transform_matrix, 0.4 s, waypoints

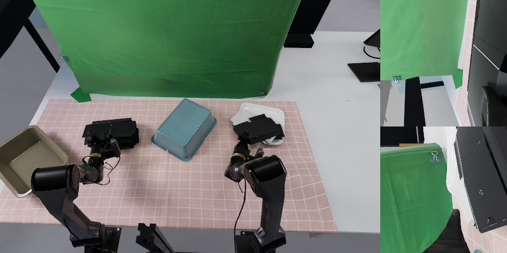R 423 -280 73, 89 -34 -30, -29 9 -95, 58. L 403 364 112, 96 17 -24, -24 -3 -97, 0. Camera -101 -39 941, 56 1 -83, 2 -100 0
right matrix: -0.353 -0.286 0.891 0.423 -0.936 0.094 -0.341 -0.280 0.014 -0.954 -0.300 0.073; gripper: 0.058
left matrix: 0.169 -0.239 0.956 0.403 -0.985 -0.027 0.168 0.364 -0.015 -0.971 -0.240 0.112; gripper: 0.000

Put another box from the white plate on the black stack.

right matrix: -0.338 -0.304 0.891 0.445 -0.941 0.098 -0.324 -0.285 0.011 -0.948 -0.319 0.069; gripper: 0.059
left matrix: 0.176 -0.358 0.917 0.398 -0.984 -0.050 0.169 0.365 -0.015 -0.932 -0.361 0.117; gripper: 0.030
